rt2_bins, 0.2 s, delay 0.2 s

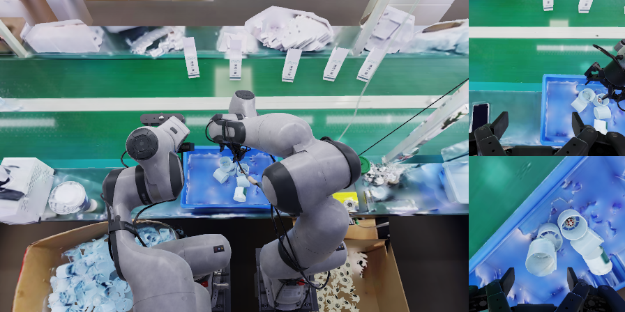R 449 49 150, -18 17 -97, -70 -71 0, 77. L 347 234 409, 47 2 -88, 2 -100 -1, 89. Camera -107 46 1220, 46 -2 -89, -2 -100 1

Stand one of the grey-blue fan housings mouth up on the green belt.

0 125 130 114 130 128 128 36 128 128 128 128 128 128 0
